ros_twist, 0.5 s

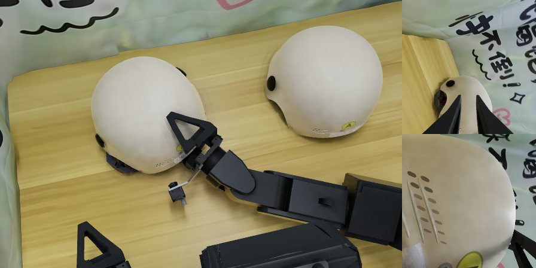R 349 50 91, 79 60 9, -7 -5 100, 100. L 181 216 160, 95 30 -9, 20 -33 92, 18. Camera 120 45 726, 30 -6 -95, -21 -98 0

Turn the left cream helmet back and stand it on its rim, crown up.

right_twist: {linear: {x: -0.025, y: -0.009, z: -0.003}, angular: {x: -0.06, y: 0.08, z: 0.00}}
right_gripper: {position: 0.100}
left_twist: {linear: {x: 0.000, y: 0.000, z: 0.000}, angular: {x: 0.00, y: 0.00, z: 0.00}}
left_gripper: {position: 0.020}
